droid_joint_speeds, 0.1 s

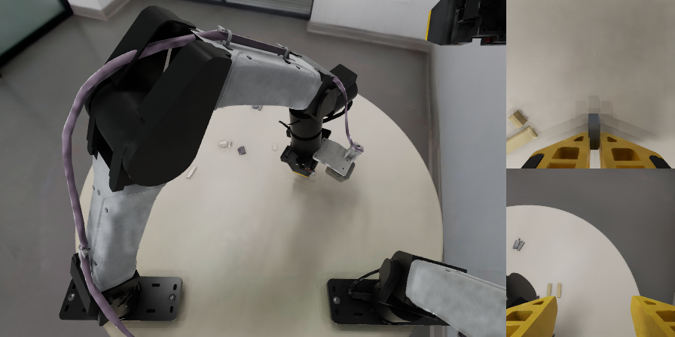R joints -16 67 82 -60 -14 -12, 305 -274 326, 73 6 -68, 6 -100 -3, 49. L joints -50 124 92 -51 7 70, 268 -115 27, -2 -16 -99, -86 50 -7, 4. Camera -45 -5 527, 53 2 -85, 1 -100 -1

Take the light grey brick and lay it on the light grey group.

[-0.07, -0.43, -0.69, 0.48, -0.73, -0.11, 0.51, 0.17, -0.51, -0.66, 0.60, 0.37, -0.40, 1.00]
